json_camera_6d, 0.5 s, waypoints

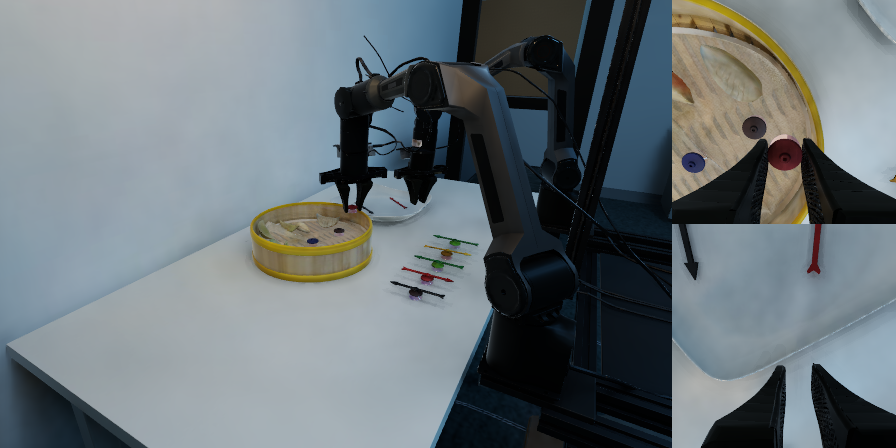R 208 -66 1036, -2 92 39, 92 -14 37, 19. L 35 -42 890, -1 87 49, 97 -11 21, 23. Camera 399, 0 -92 -38
{"right": {"position": [0.208, -0.066, 1.036], "rotation": [-0.395, -0.369, 0.842, 0.918, -0.138, 0.371], "gripper": 0.019}, "left": {"position": [0.035, -0.042, 0.890], "rotation": [-0.237, -0.477, 0.846, 0.972, -0.106, 0.212], "gripper": 0.023}}

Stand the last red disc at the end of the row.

{"right": {"position": [0.174, -0.086, 1.151], "rotation": [-0.161, -0.383, 0.910, 0.987, -0.053, 0.152], "gripper": 0.020}, "left": {"position": [0.217, -0.041, 0.920], "rotation": [-0.158, -0.464, 0.872, 0.987, -0.067, 0.143], "gripper": 0.018}}
